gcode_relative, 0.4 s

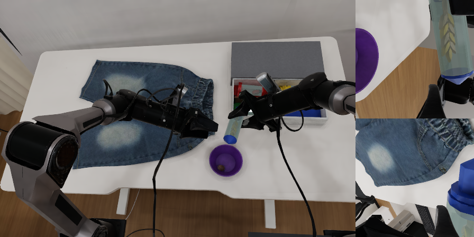R 314 -53 163, 0 73 -68, -39 -63 -67, 35. L 265 27 205, -14 -88 -45, -2 -45 89, 53. Camera 1 1 856, 41 15 -90, 5 -99 -14

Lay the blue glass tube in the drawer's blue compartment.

T1 G91 G1 X14.0 Y-36.4 Z-18.5 A-9.9 B9.3 C-10.1 S0.0
T2 G91 G1 X0.0 Y0.0 Z0.0 A0.0 B0.0 C0.0 S54.3
